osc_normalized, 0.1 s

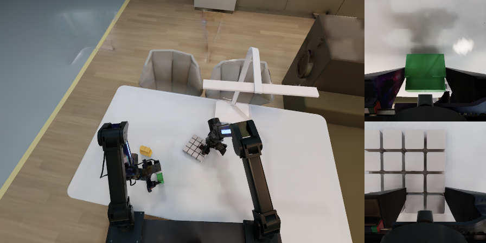R 456 -58 22, 16 29 -94, 86 -51 -1, 56. L 253 185 29, 21 -64 -74, 95 31 0, 62. Camera -121 33 1109, 56 4 -83, 6 -100 0

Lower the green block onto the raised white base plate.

[0.000, 0.000, 0.000, 0.000, 0.000, 0.000, 0.63, 0.000, 0.000, 0.000, 0.000, 0.000, 0.000, 0.50]
